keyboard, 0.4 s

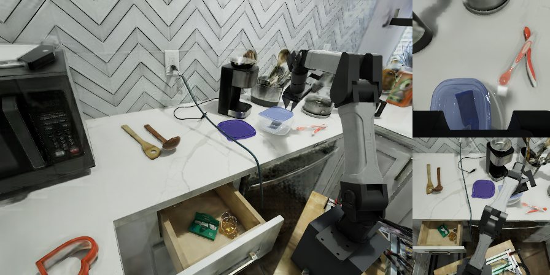R 393 352 836, 32 83 46, 65 16 -74, 26. Camera 474, 3 53 85, 100 -5 0

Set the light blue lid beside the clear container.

> d1 f14 s1 k2
